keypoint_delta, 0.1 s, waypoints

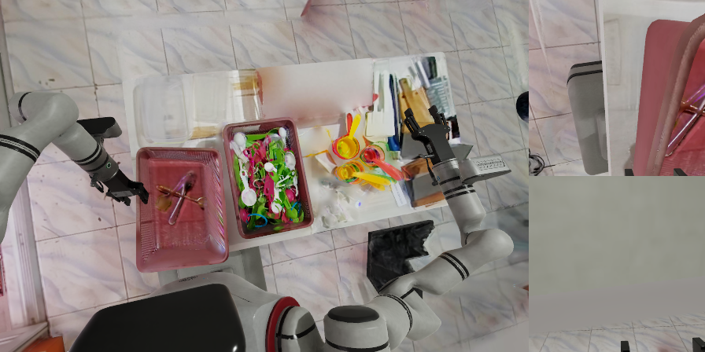R 501 568 206, -15 29 95, 99 -1 16, 63. L -221 766 -12, 22 85 -48, 98 -19 10, 41. Camera 866, 17 98 7, 98 -17 0

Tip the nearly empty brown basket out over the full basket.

R500500501499501499499501500 L490434513503500500494501499
